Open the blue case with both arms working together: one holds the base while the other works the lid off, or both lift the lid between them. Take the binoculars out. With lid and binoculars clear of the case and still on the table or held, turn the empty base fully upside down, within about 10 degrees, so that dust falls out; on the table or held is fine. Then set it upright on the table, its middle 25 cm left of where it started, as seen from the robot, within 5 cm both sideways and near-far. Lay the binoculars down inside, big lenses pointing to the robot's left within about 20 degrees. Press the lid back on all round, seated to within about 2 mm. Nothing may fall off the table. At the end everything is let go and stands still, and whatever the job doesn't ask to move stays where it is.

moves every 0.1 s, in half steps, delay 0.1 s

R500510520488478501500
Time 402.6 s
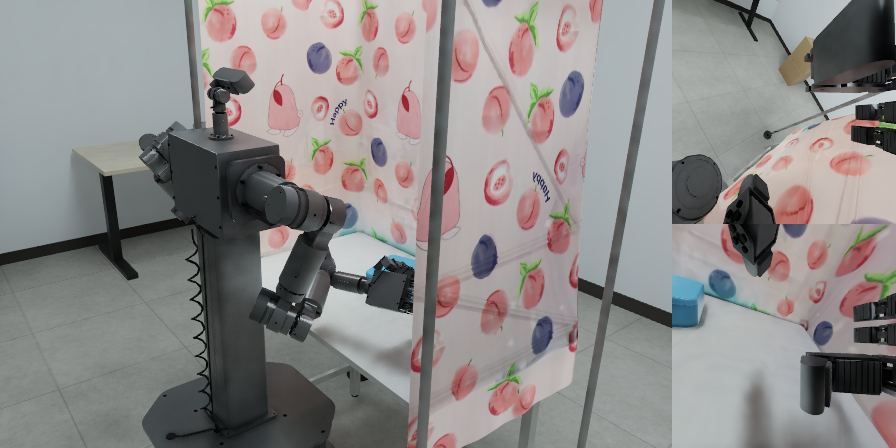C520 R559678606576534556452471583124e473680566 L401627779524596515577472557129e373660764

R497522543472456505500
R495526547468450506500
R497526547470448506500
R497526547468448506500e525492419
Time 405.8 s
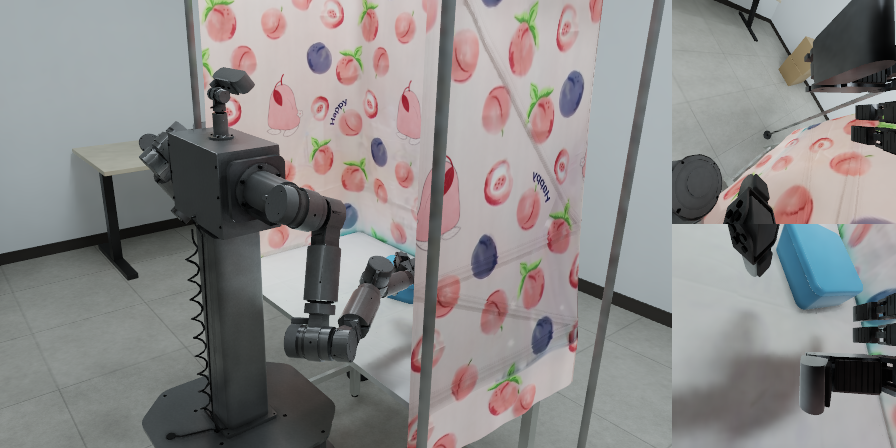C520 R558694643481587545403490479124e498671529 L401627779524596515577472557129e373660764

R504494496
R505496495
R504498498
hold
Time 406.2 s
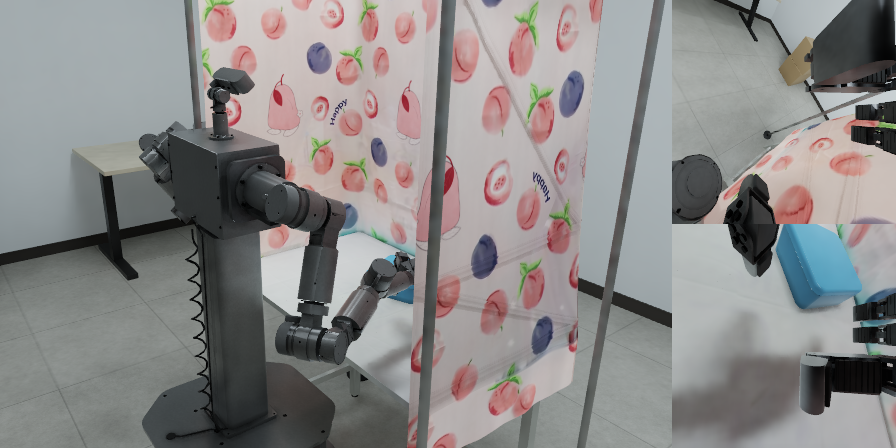C520 R558694643481587546403490479124e493673531 L401627779524596515577472557129e373660764

hold
hold
hold
hold
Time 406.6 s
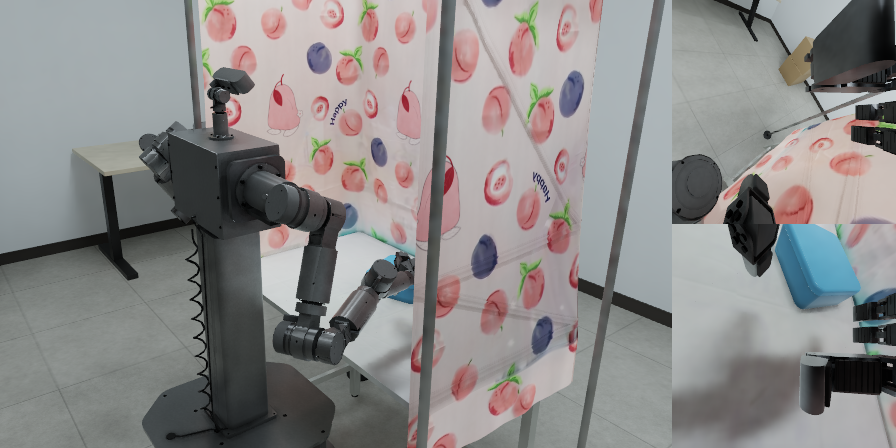C520 R559694642482587546403491479124e491673532 L401627779524596515577472557129e373660764

hold
hold
R505510511491488493500 L467534494493510507495
R513522523480476488500 L434568488488518514495
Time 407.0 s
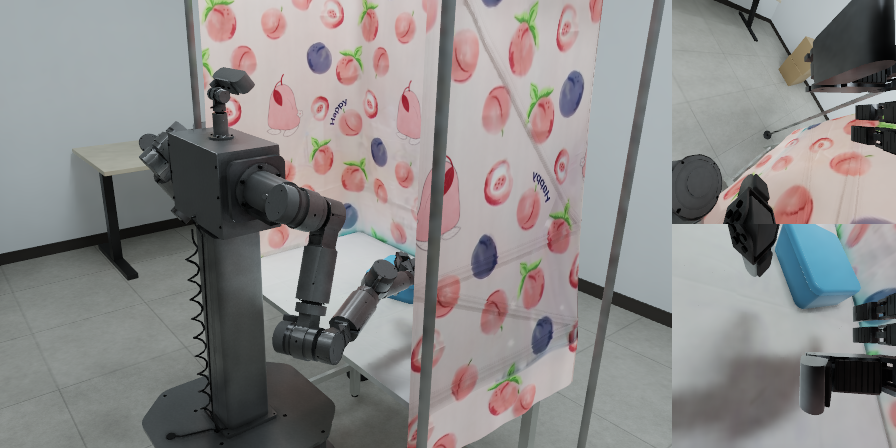C520 R559695643482588544403491478124e493673531 L400628778523596513579474556126e372661763

R517524526476472485500 L424580487486520518500e419530461
R519522524476474485500 L426578487486522516500e409534446
R511534521480480488500 L423580483484522516500
R502542520487486491500 L423580483484522518500
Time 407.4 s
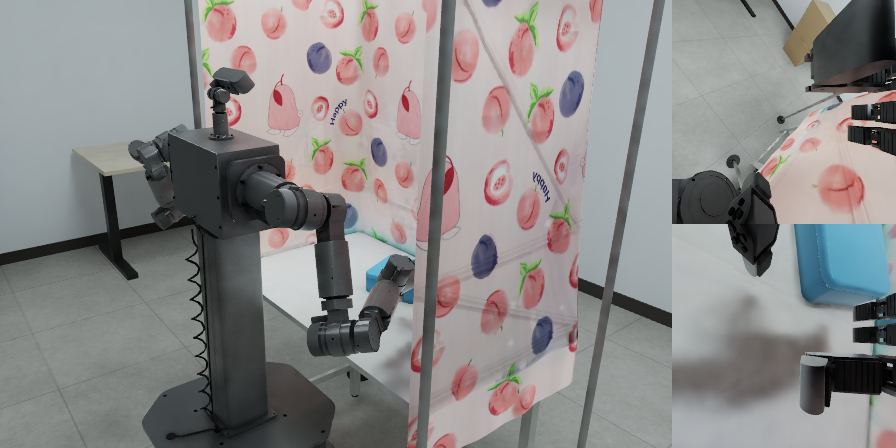C520 R562700648485595526408496462124e511667531 L385645776513599501589488545122e356666755

R488530520494494497500 L426578485484520518500e391506430
R478516517 L425578483484520516500e389492431
R474506517 L423578475482522516500
R470502516 L422576469482524514500
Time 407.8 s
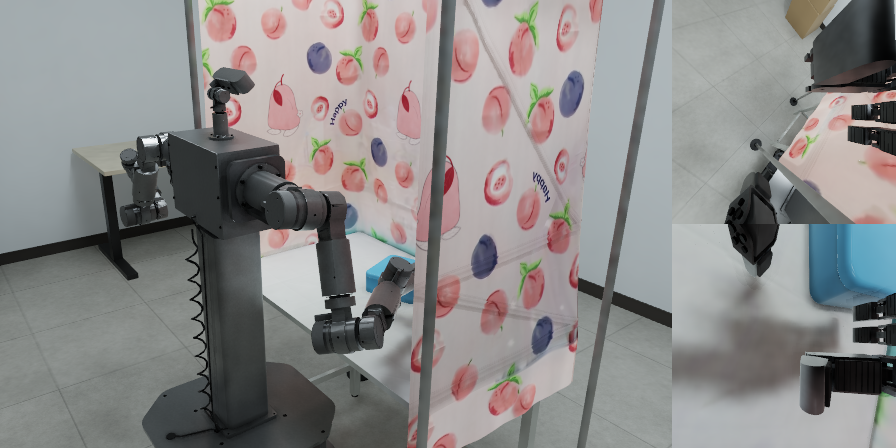C520 R559706652486597521409496458124e513668535 L369662772500599490595503530122e334665742

R464500516 L421568459483526508500e391446444
R460500517 L420562451485526506500e393430450
R456500519 L422554437482526500500
R458500519 L429542426483524496500
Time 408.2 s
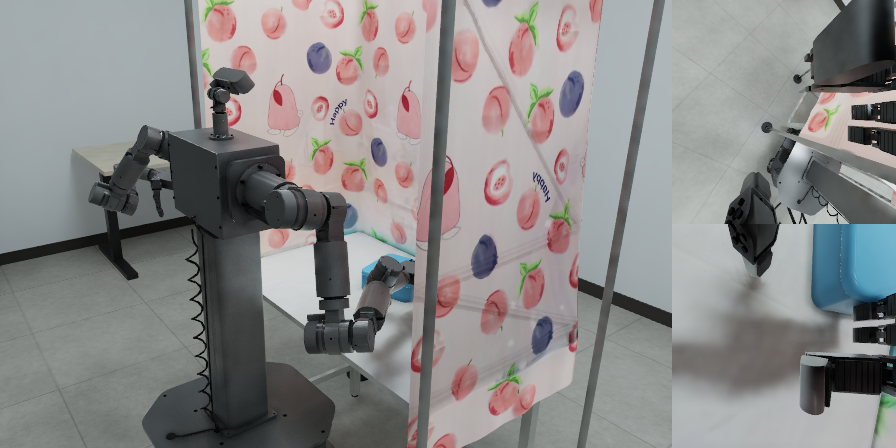C520 R552706655487597520409496458124e508671537 L353676764493598481599509510122e314654733

R456500521 L434530415483526490500
R456500521 L437522407484526486500e428386508
R458500523 L450518399486520486500
R463498525 L463518392484518488500
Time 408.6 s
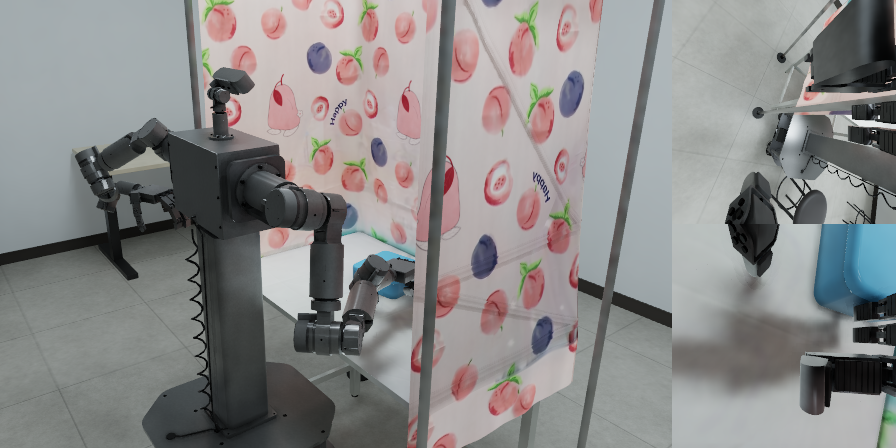C520 R543707659487597520409496458124e502675541 L340683746498596473599499490123e299635730

R463498525 L481522393489512489500
R464500522 L498526394493506493500
R494490499 L516530395496500496500e489484441
R521480475 L528532398498494500500e489476439
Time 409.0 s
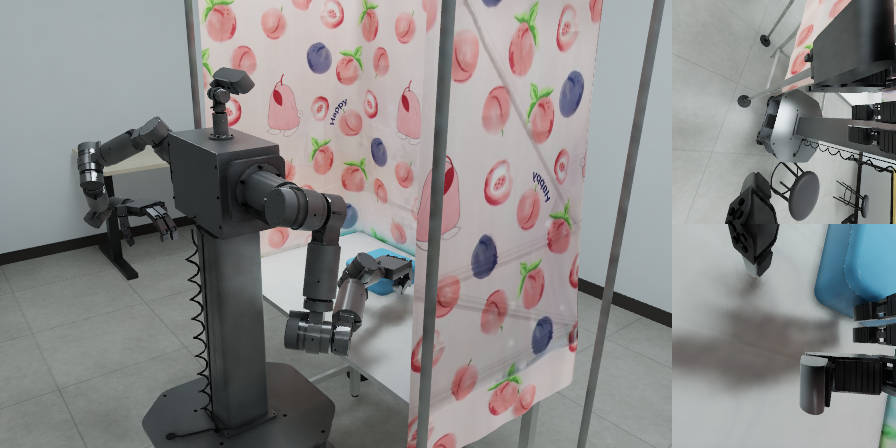C520 R535706664486597521410496458124e499676545 L337688724503594467598491483123e295629723

R539464487492496501500 L539534405501490506500
R549446506486492502500 L546536410503488508500
R552436516484492504500 L554534413505486507500
R553434520482492502500 L558536413503484508500
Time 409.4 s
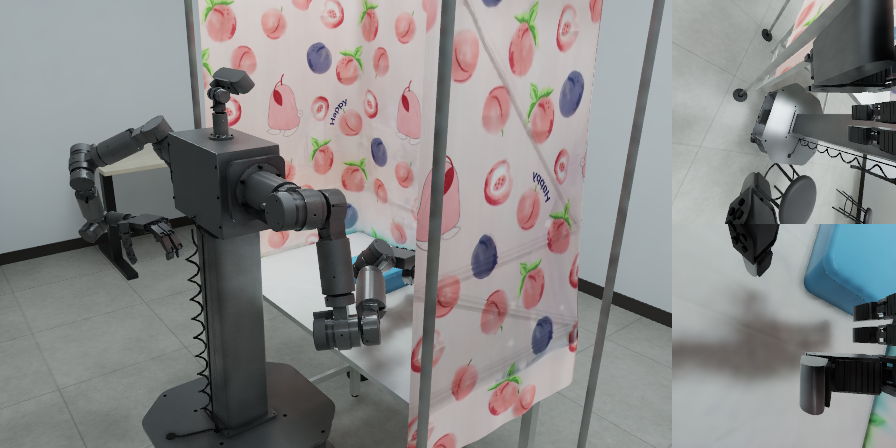C520 R543697663483598514411491455124e516670544 L346696704502595469599495490123e294625708

R532460512490496501500 L569532421503482508500
R508488503 L578530428505480507500
L588524443503480506500
Re514488498 L599518454500480504500e552508411
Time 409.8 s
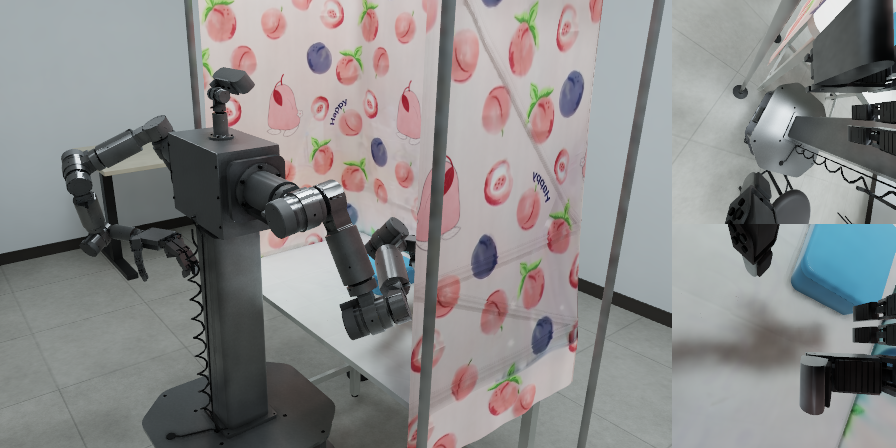C520 R549690665483598508412488453124e530661549 L361703688501596472600500504123e300624690

Re516486498 L604510476502480502500e555512419
R504500500 L610504491502478502500
L610498507502480500500
L609492519500482498500
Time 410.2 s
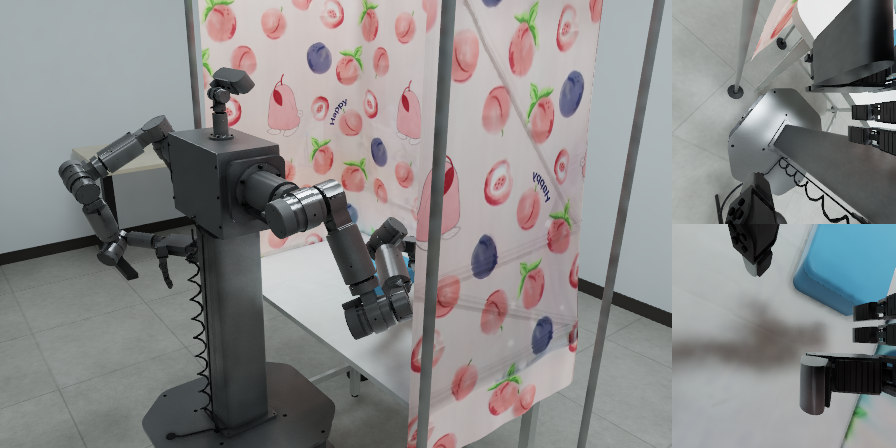C520 R548691665482598507413488453124e531660549 L384705683503596474598502519123e310626675

L608490526500482496500
L606488528502482496500e560526459
L606488530502482498500e566526460
L608488530500482498500
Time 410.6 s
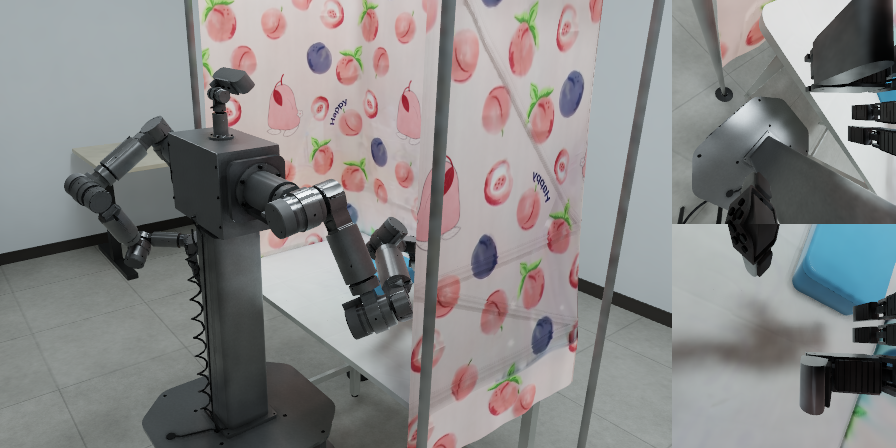C520 R548690665482598508413488453124e532660549 L407702688509596474595500532122e321631667

L608486530500482496500
Re510492499 L604488530500484496500
Re510492499 L602488532500484498500
L601488534502484502500
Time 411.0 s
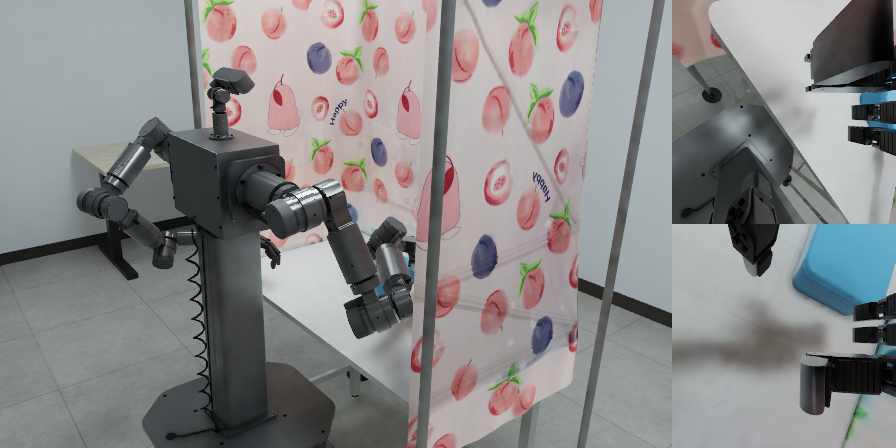C520 R548690665482598508413488453124e533659549 L429700695514596475590498544122e334637662

L601488536500486502500
L599488541500488504500
L596488543501490506500e570530500
L594488547501490508500e569534508
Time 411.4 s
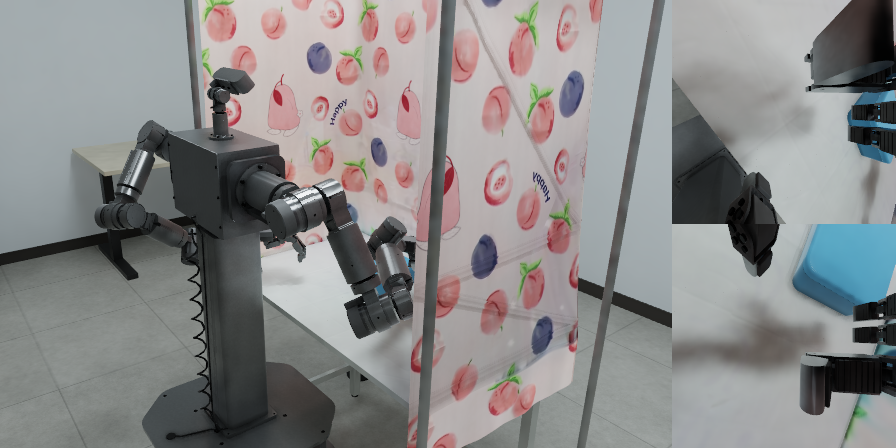C520 R548690665482598508413488453124e533659549 L451698702513596476585501552122e347644660

L592486550503492510500
L591488552503492510500
L589488554501494512500
L585490556502496516500e574548548
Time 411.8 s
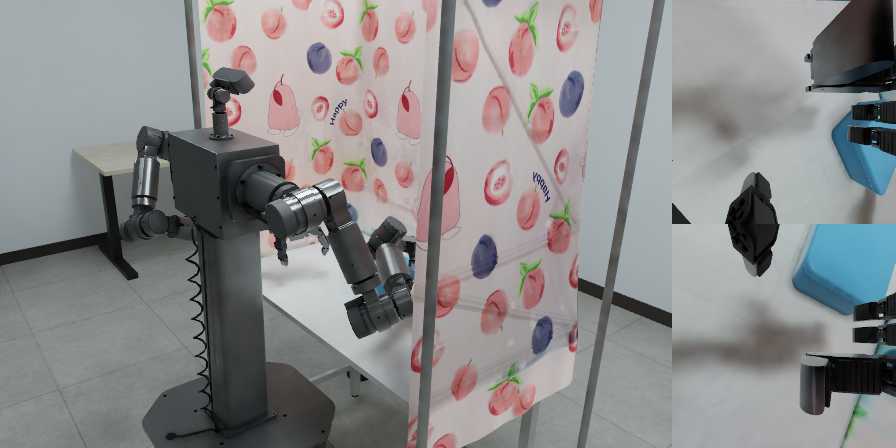C520 R548690665482598508413488453124e533659549 L470696713508597477581507558122e363652664

L586490560504496516500e584540550
L586488562506496515500
L582492561504496516500
L587484556502496514500e597504557
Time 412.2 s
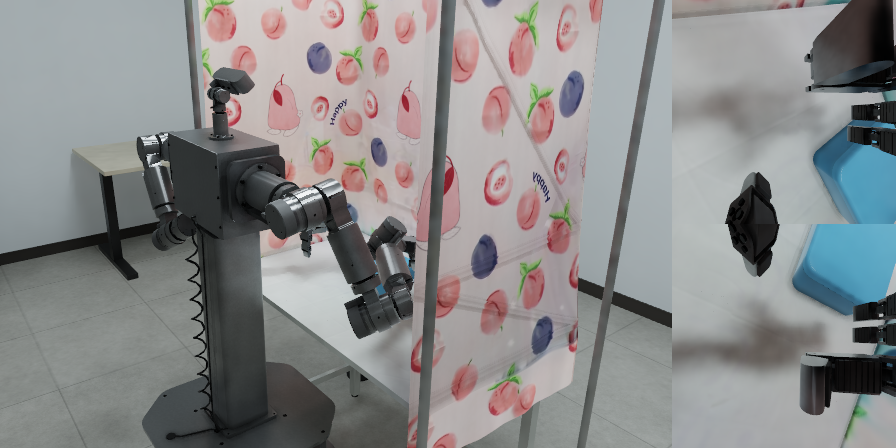C520 R548690665482598508413488453124e533659549 L488694726497597477577517561122e381658673

L550490534503498508500e551508540
L512492517506500501500
hold
hold
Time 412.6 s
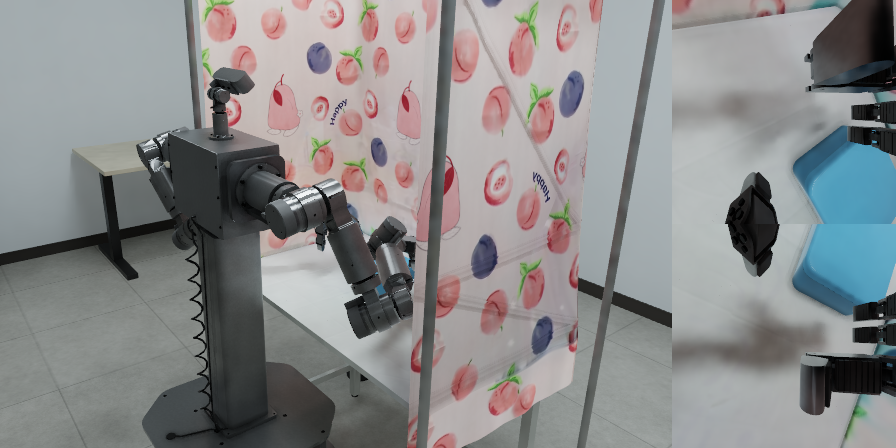C520 R548690665482598508413488453124e533659549 L497692730493597477576520562122e392658679

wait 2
R495516509500502500500 L503516490500490500500
R490534515500504500500 L505532477500482500500
R486538518500504500500 L505536475498480500500
R486538520500504500500 L505536473498480500500e470518502
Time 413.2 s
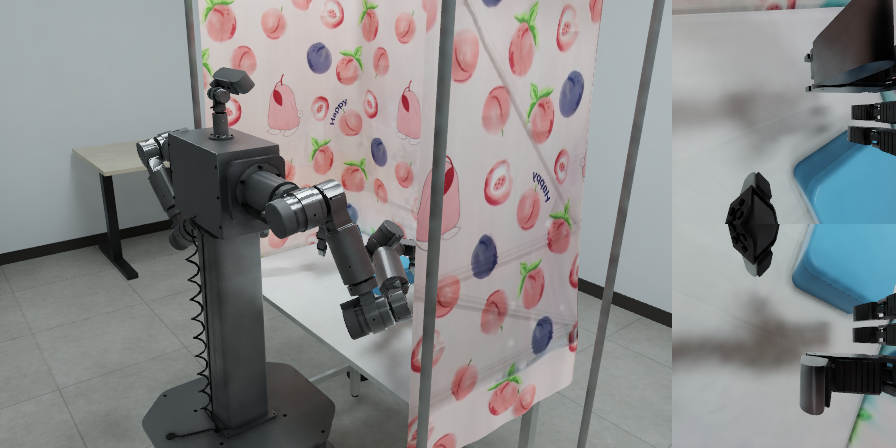C520 R548695667483598508411488455124e530662551 L498697728495597477570520568122e389658677

R484526520 L507526477500486500500e479518509
R484514518e468524520 L510516485502492502500
R488506514e473518513 L511506487
R489502509 L507500491
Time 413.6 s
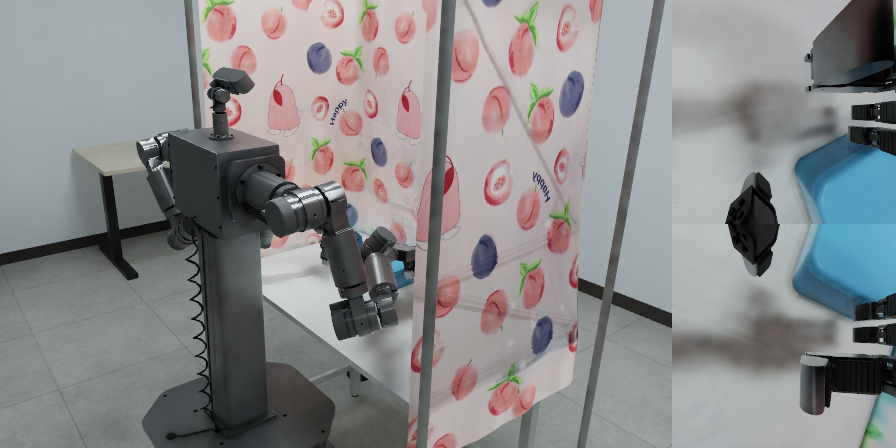C520 R544700671483598508411488456124e524667555 L499702723496597476564521574122e386660677

R495500507 L505500493
R495500507 L505500493
R493500507 L505500495
R493500507 L505500493
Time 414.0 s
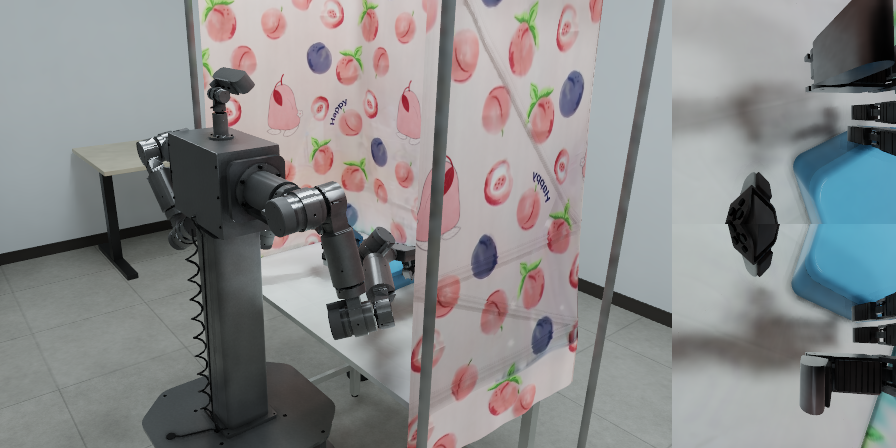C520 R544700672483598508411488456123e522668556 L500702723496597477563520575122e386660677

R495500507 L505500493
R493500507 L507500493
R495494505e487508508 L505494493
R496488502e491506505 L502488496
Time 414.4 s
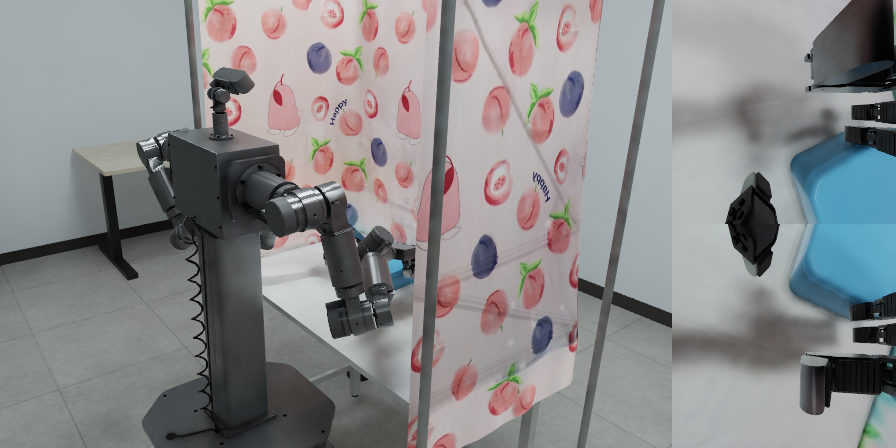C520 R544700673485599507410489457122e521669558 L501702723496597478563520575121e387659677

R494486503 L502484496
R496484502 L502484496e501494494
R496478502 L502478496e503492492
R496470502 L500472500
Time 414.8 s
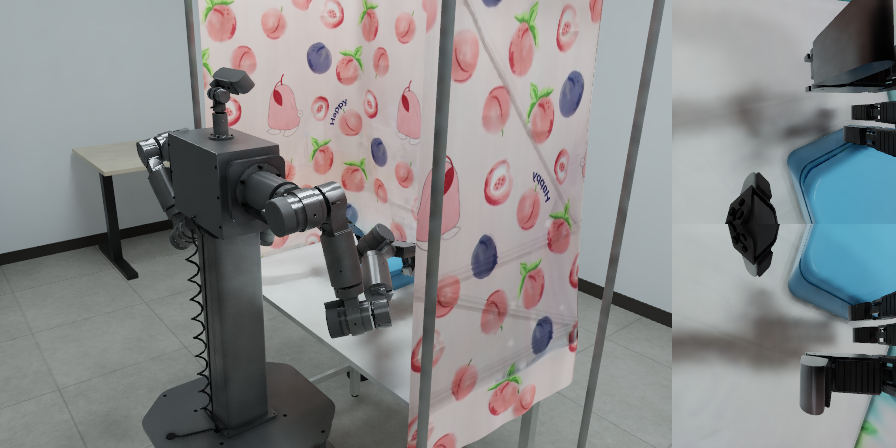C520 R543697672484599507410489457121e521669558 L502698722496597478563520575120e388657675

R496468502 L502468496
R496468502 L502468496
R496480502 L502482496
R496494502 L502496496
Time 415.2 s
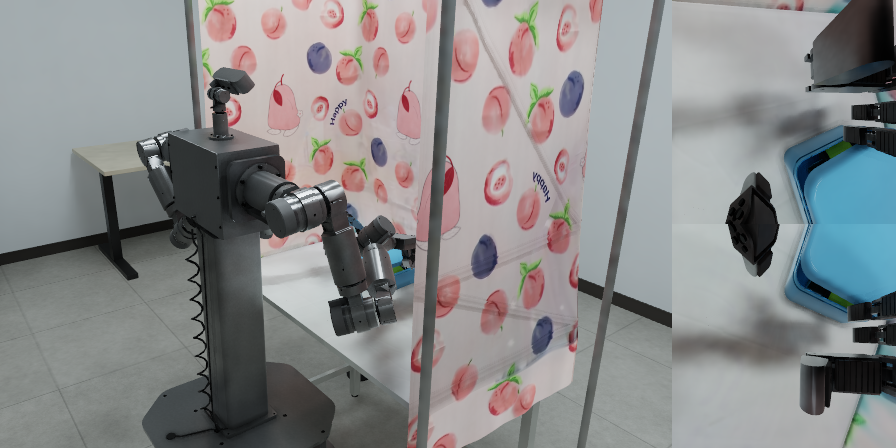C520 R543691672484599507410489457121e523668560 L501692722496598478563519575120e390653672

hold
hold
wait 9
R492500499502502500500 L497500494
R488500497 L493500491
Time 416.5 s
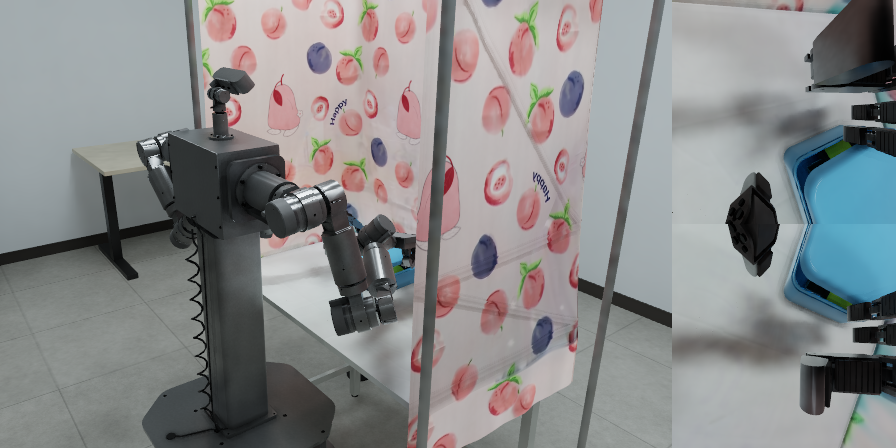C520 R543691673485599507410489458121e523668560 L501692722496598478563520575120e390653671

R479500492 L484500488
R475500489 L480500486498502500500
R468502486 L474502481498504500500e467512496
R462500484500502502500 L469502477e459516497
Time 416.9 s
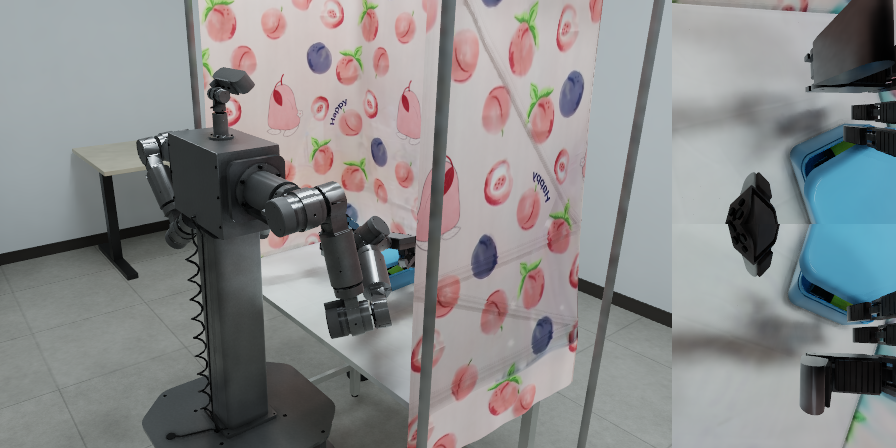C520 R540691670485599508410490458121e519670559 L498692720496597478563520575120e386653669

R460500483e449526492 L465504480
R462500482e442526489 L467502478500502500500
R460500483 L467502476
R458500483502502502500 L467502476498504498500
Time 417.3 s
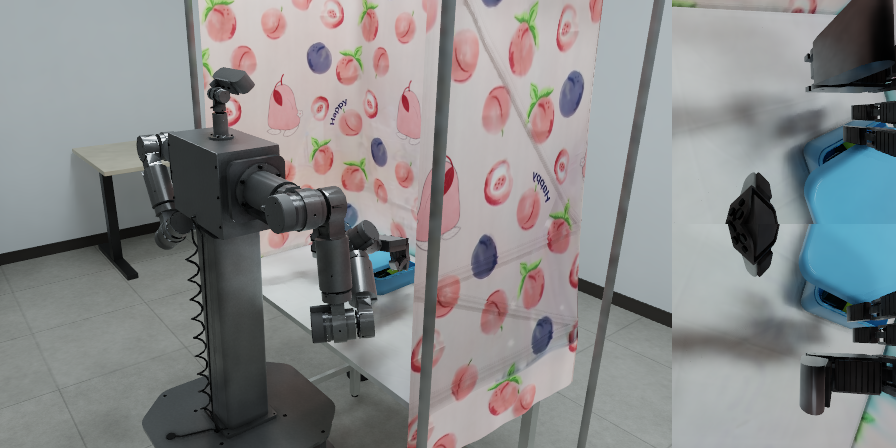C520 R532691666486599507409490459120e510675556 L491692716495598479565519574120e378655668

R459500481 L467502476
R461500480 L469502475
R461500480500502504500e432516486 L471502473
R461500478e419516483 L470502471498502500500
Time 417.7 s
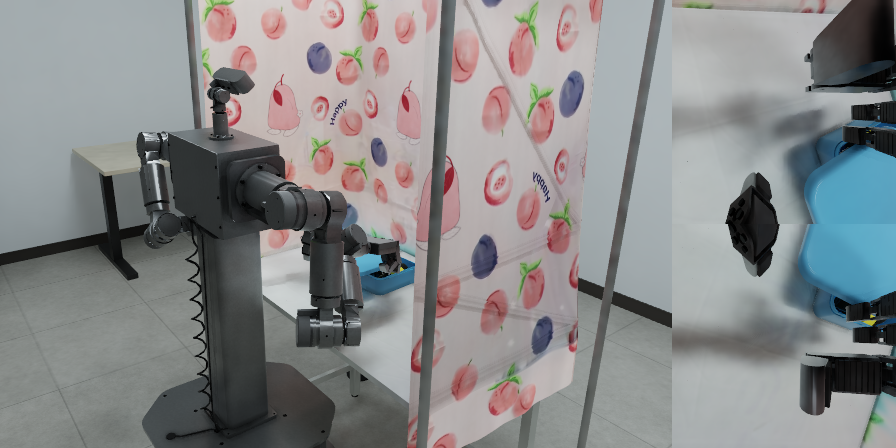C520 R525691661486599507409490461120e501678553 L484692711496598479566519573120e369655666

R461502478 L470504469
R463500476502502502500 L470500469498504500500
R463500476e426502474 L472500469
R465500474e421498475 L474502469
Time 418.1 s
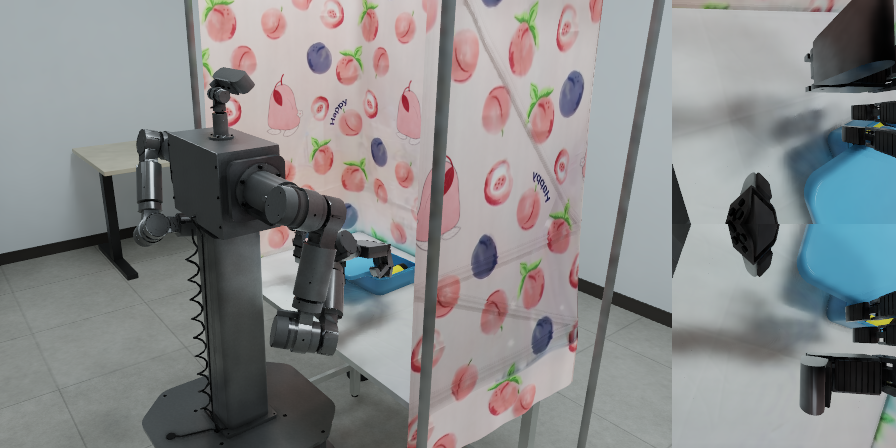C520 R518691656486599507408490462120e486679549 L477693706495598479567519572119e361654664

R465500474502502504500 L474502467
R465500474 L474500465498504500500
R466500472 L476500465
R468500472502502502500e418480469 L478502466
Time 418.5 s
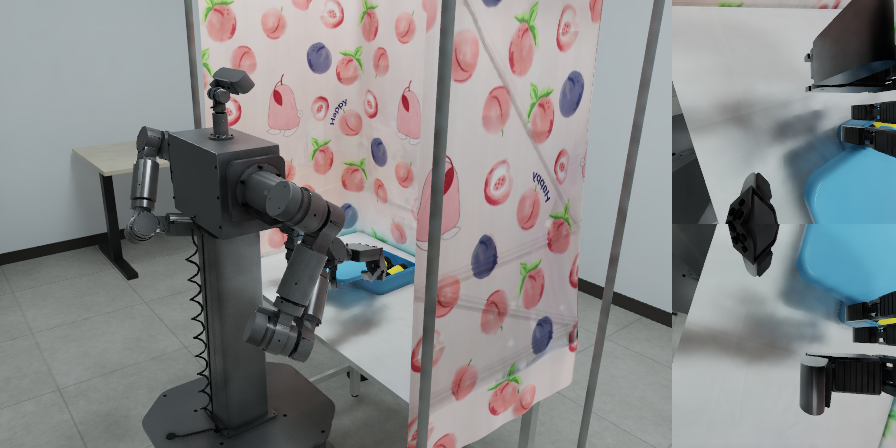C520 R512691649486599508407489464120e472678542 L472693700494598479568519571119e354652663

R466500472e406472473 L476504465
R465500474 L476504465498502498500
R467504474500502502500 L480512470
R469508473e393446482 L483518474498504500500
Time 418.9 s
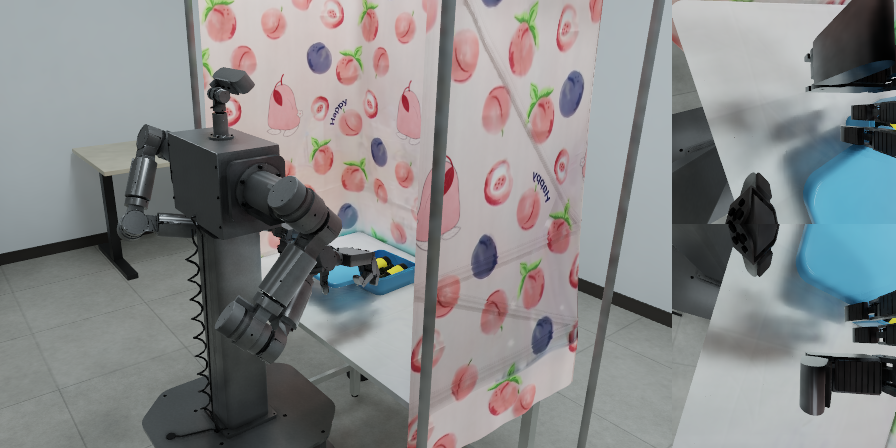C520 R506692642487599507407490465119e456673536 L467694694494598479569519570119e347651664

R478520482e420454485 L487526479
R483532492505502507500e480480480 L492534487
R489538495 L495538493
R490538499 L497538492
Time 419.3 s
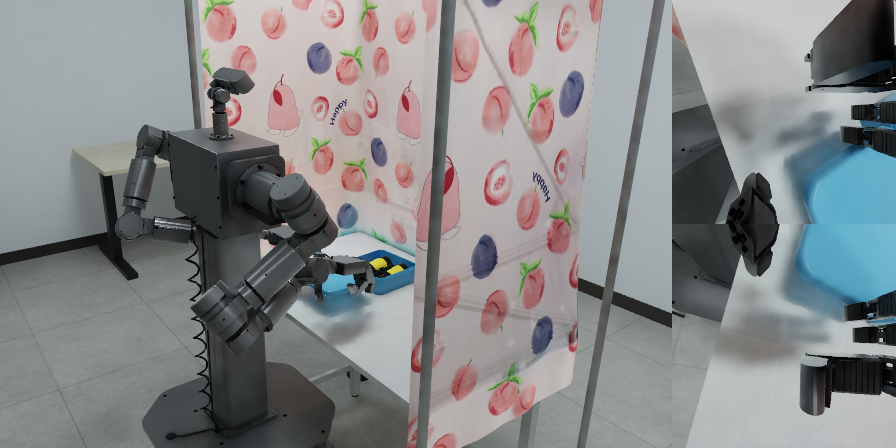C520 R502698639486599507407490466119e444666533 L464700691494598479570519569119e343654668

R492538501 L497536494
R494538501 L497536494
R494536501 L499534494
R494536501 L499534494
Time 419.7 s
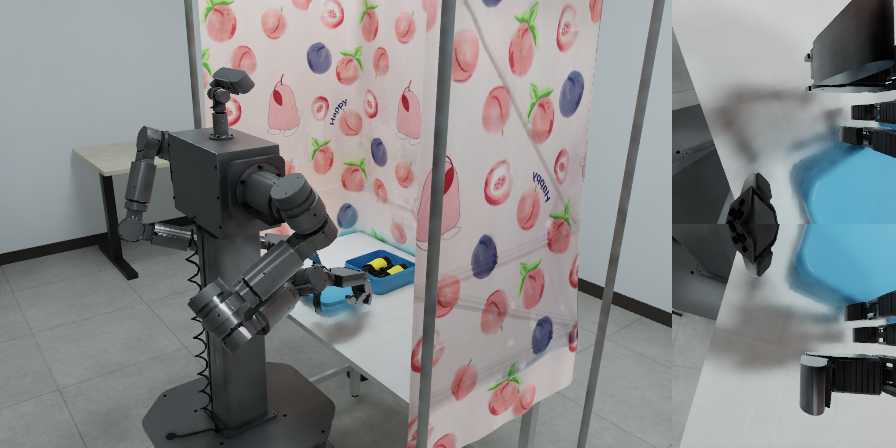C520 R501707638487599507407490465119e442664532 L463708690494598479570519569118e342658673

R494526501 L500524496
R496518502 L502516496
R496510504 L502510496
R496504504 L500508496
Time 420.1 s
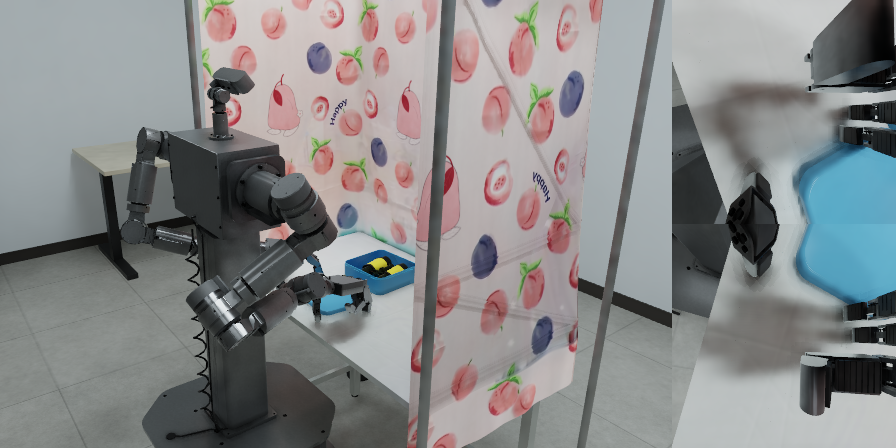C520 R501712638487599506407490465119e440663533 L464712690495598479570518569118e343661676

R493502505505502505500 L501504488
R496500502 L497498494
R489496505505500507500 L497502494
R494496501 L500502496
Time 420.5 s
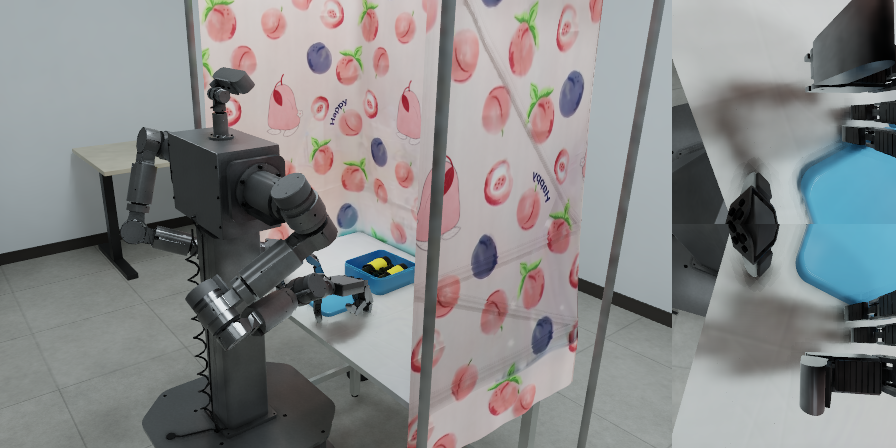C520 R502712638487599507407490466119e440663533 L464712690495598479570519569120e342661676

R496498502 L500500496
R496498502 L500500496
R496500502e493498507 L502502496
R496500502 L502502496
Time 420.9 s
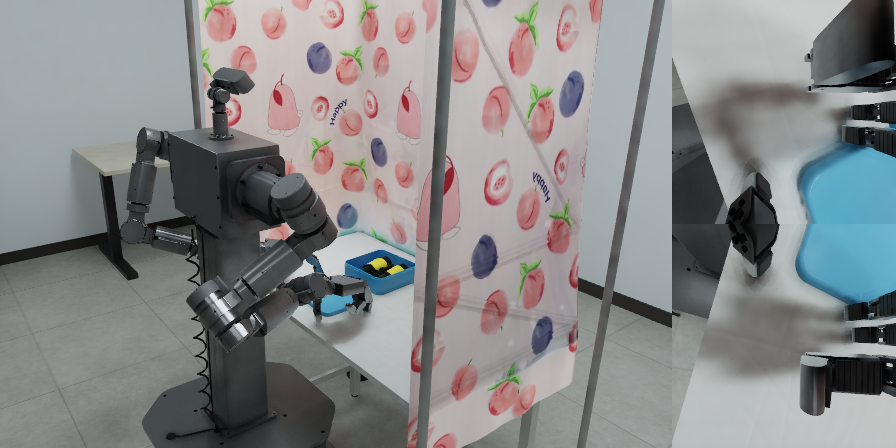C520 R501712637486599507407490465119e441663532 L464712690495598479570519569120e342661676

R494498503 L500500496
R496500502 L500500496
R496500502 L500502496
R496498502 L500502496
R496498502 L500502496
R496500502 L500502496
R504500496 L495500505
R509500487 L489500511
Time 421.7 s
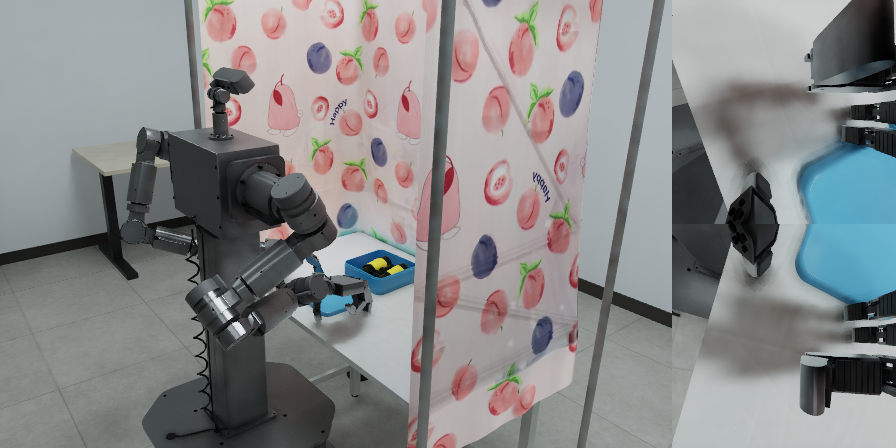C520 R501712637485599508407489465119e440662532 L464712690495597478570519569120e342661676

R510500483 L486502514
R512500482 L486502518
R524470499 L486488520500502500500
R536442516 L486476520500504500500
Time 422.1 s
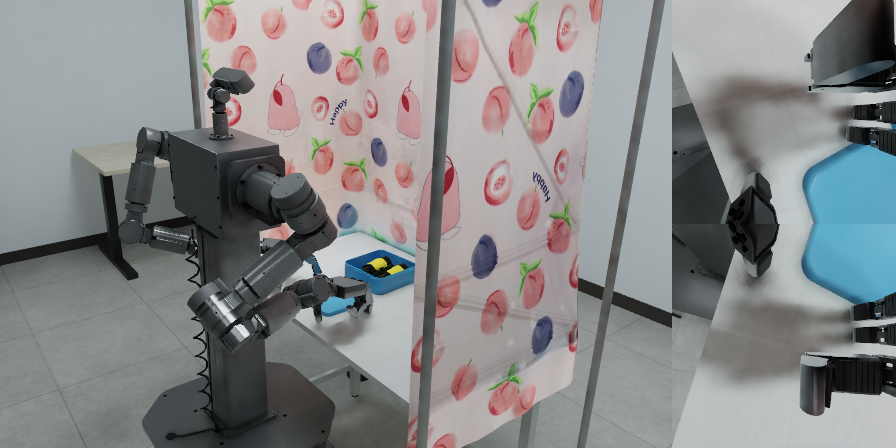C520 R503711635484598509407488465123e444663530 L461712692495597476571520568123e339662678

R538432532 L486474522500506500500
R537434542502500498500 L486474522500506500500
R530446569502500496500 L486474520500506500500
R520460588500500496500 L486474520500506500500
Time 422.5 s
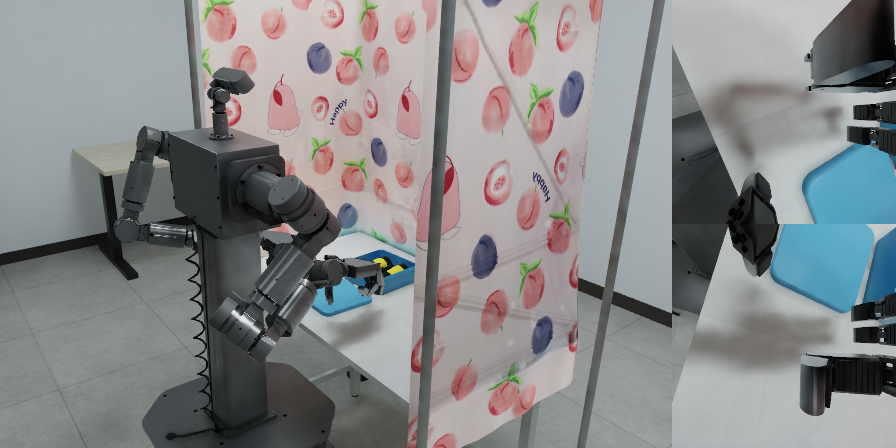C520 R511698642485599509407489465123e455672536 L458706697494597477573520565123e336661679

R516464599501500494500 L493486511
R512468603501500494500
R512470605501500494500
R512470605501500492500e503494608
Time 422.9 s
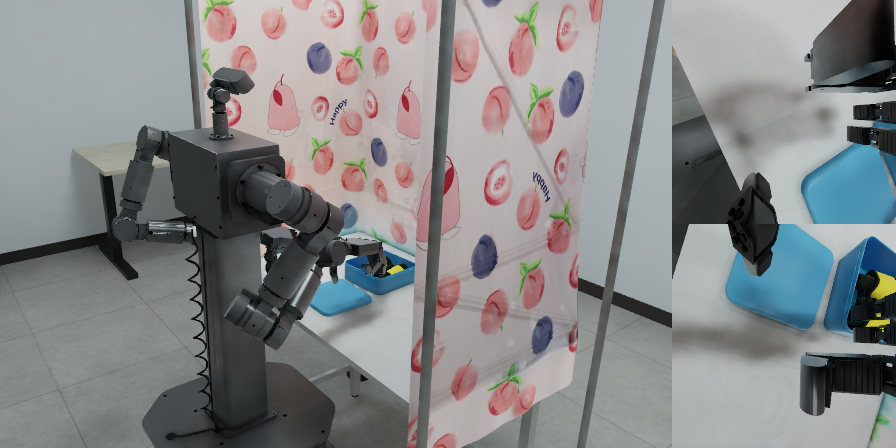C520 R514691664489599509407493464123e460677559 L457703699494597477574520564123e335661680

R518472601501500492500e508488602
R524474598
R543480590502500496500
R558486584
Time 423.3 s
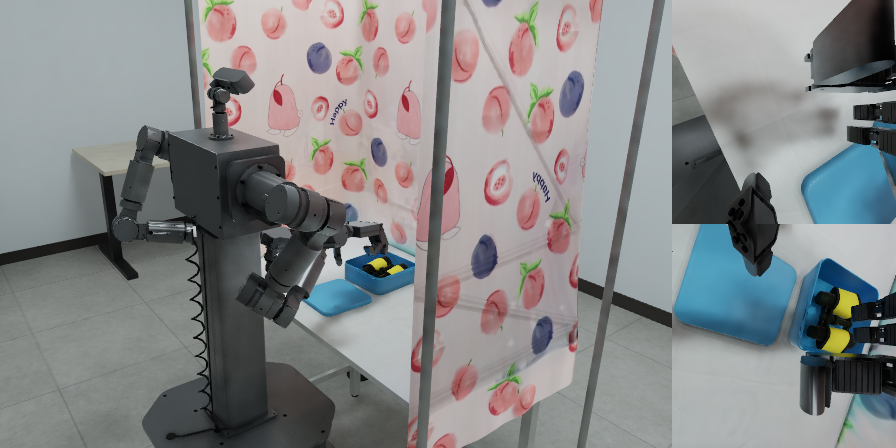C520 R518685685494599509407497464123e465675580 L457703699494597477574520564123e335661680

R567492575
R572494566e589482554
R545496537e562490527
R513496509
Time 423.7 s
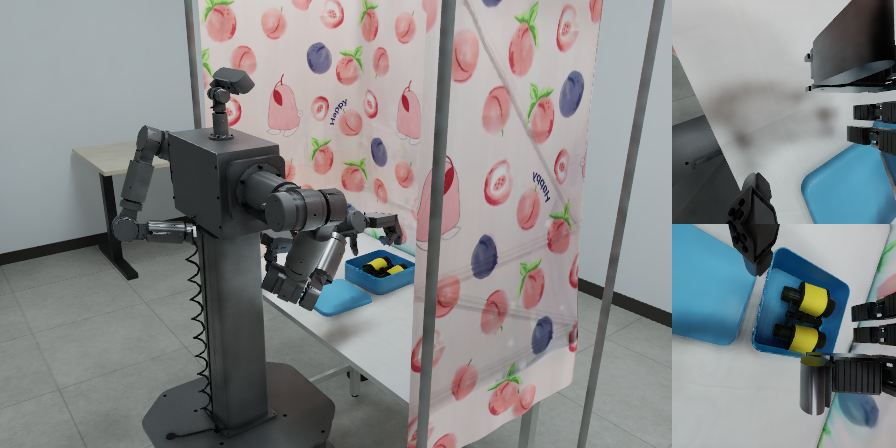C520 R531684700494599510407498464123e478672593 L457703699494597477574520564123e335661680

hold
hold
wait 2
R489520493
R478540484
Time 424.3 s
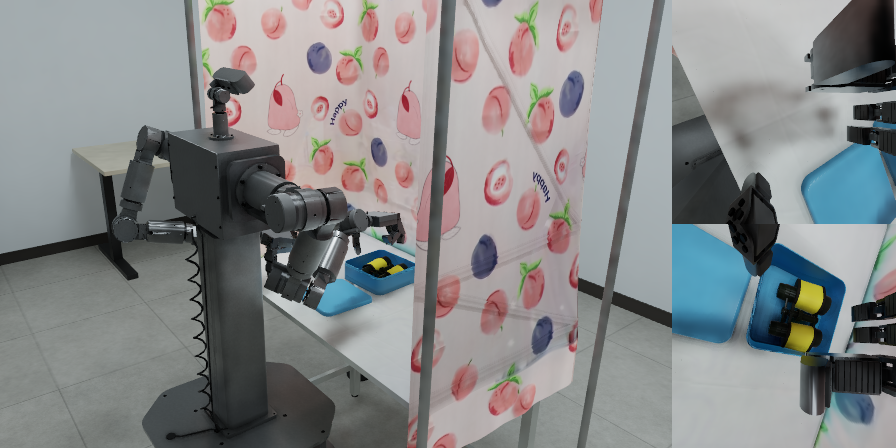C520 R532684700494599510407499464123e479672593 L457703699494597477574520564123e335661680

R478548482
R482544488
R489538493
R496532496e505506489
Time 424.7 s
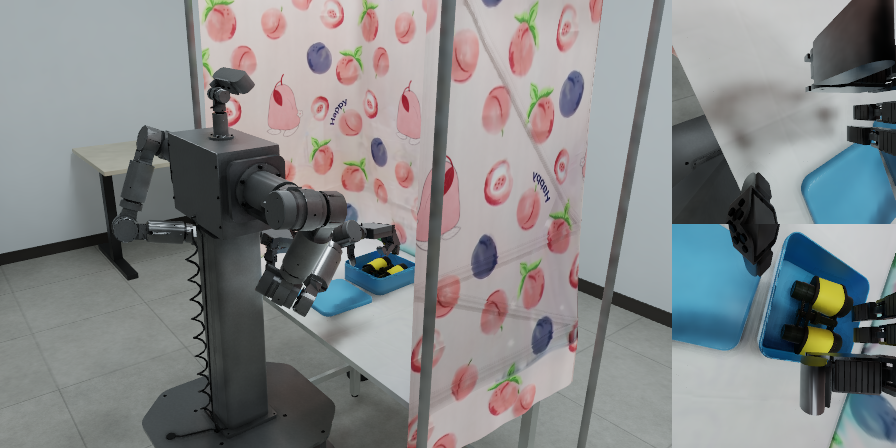C520 R527693698494599510407498464123e474674589 L457703699494597477574520564123e335661680

R500528498e511504491
R502528498
R500524500
R500520500
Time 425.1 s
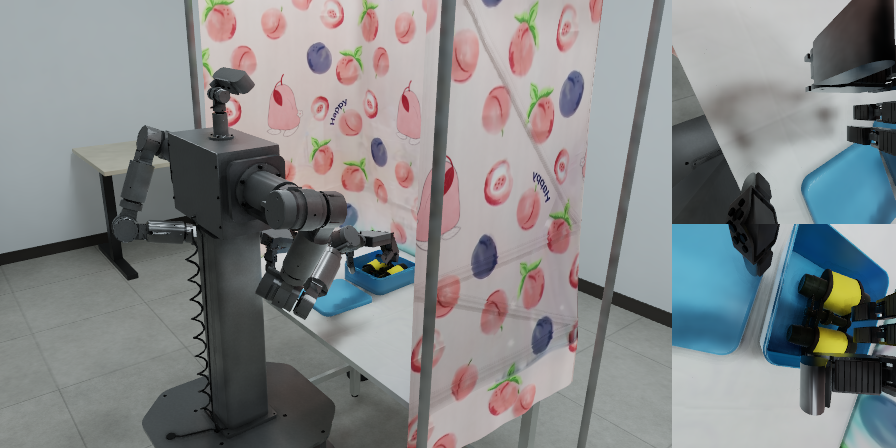C520 R527699697495599510407499463123e475674587 L457703699494597477574520564123e335661680

R500516500
R500514502
R500516500e510502497
R500518498e511504495
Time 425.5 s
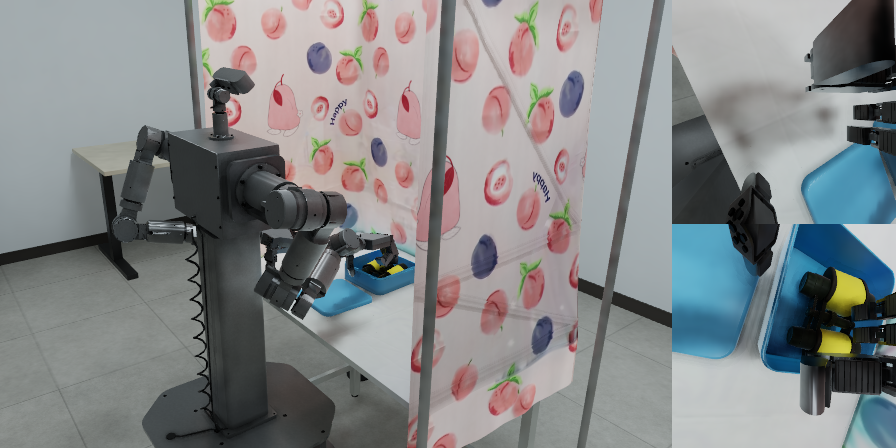C520 R527702698495599511407500463123e474674587 L457703699494597477574520564123e335661680

R502512498498502500491
R500506500498502500491
R500510496498502502494
R502502498500502502492e514502496
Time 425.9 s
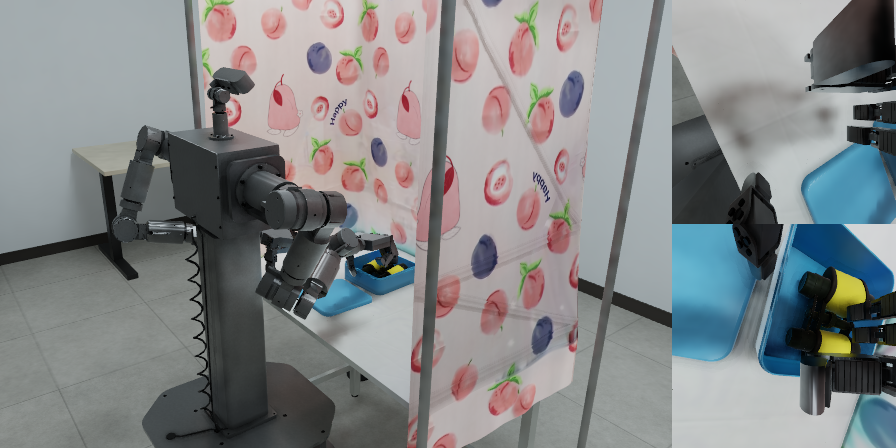C520 R527702699496599511407501463110e475674587 L457703699494597477574520564123e335661680

R502504498498500500494e516504496
R502506498498500498491
R500504498500502502493
R502504498498500500494
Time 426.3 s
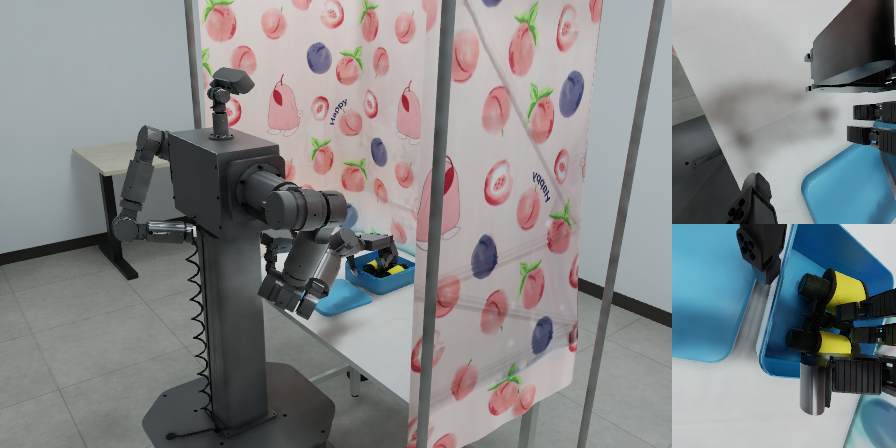C520 R527702699496599512407500463095e476675587 L457703699494597477574520564123e335661680

R502504498498500500495
R504508496498500500491e514502496
hold
R502502498
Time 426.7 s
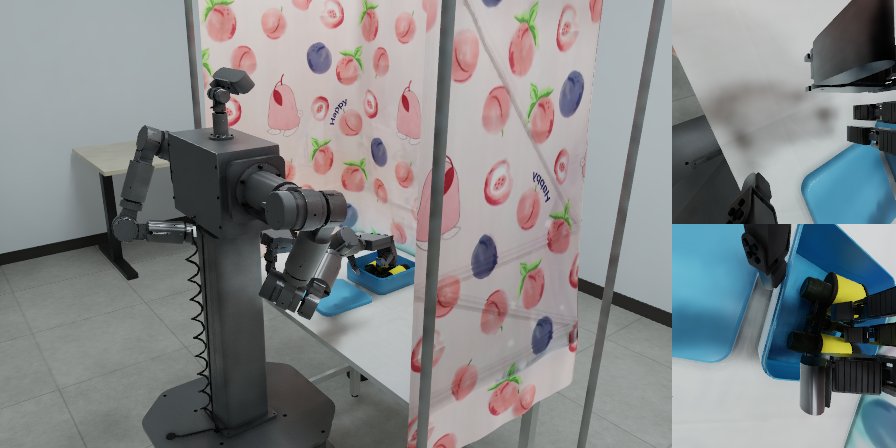C520 R527702699495599512407500463081e477675587 L457703699494597477574520564123e335661680

hold
hold
hold
R500504498
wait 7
R500492498498500500512
R500482500498500500512
R498484500500502500513
